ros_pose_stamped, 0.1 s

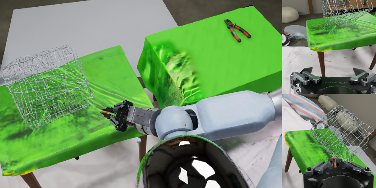R 504 12 240, 71 47 -53, 70 -57 43, 8. L 301 346 108, 79 -18 -59, -24 -97 -3, 103. Camera -79 106 1136, 55 -21 -81, -36 -93 0
right_pose: {position: {x: 0.5041, y: 0.0122, z: 0.2395}, orientation: {x: -0.740, y: -0.465, z: -0.486, w: 0.014}}
right_gripper: {position: 0.0076}
left_pose: {position: {x: 0.3012, y: 0.3463, z: 0.1076}, orientation: {x: 0.884, y: -0.116, z: 0.451, w: 0.041}}
left_gripper: {position: 0.1034}

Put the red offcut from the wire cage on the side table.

right_pose: {position: {x: 0.5075, y: -0.0538, z: 0.2347}, orientation: {x: -0.718, y: -0.525, z: -0.456, w: -0.035}}
right_gripper: {position: 0.0000}
